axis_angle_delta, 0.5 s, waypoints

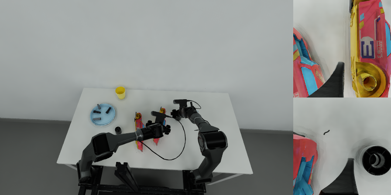R 398 -234 78, 44 4 -90, 9 -100 -1, 67. L 273 -89 129, 49 -9 -86, -22 -98 -2, 84. Camera -134 -39 1023, 57 3 -82, 5 -100 -1

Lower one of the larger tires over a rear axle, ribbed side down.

right position: 0.6 -0.3 -3.0; rotation: -0.53 0.75 0.39 0.5; gripper: 6.6
left gripper: 8.5
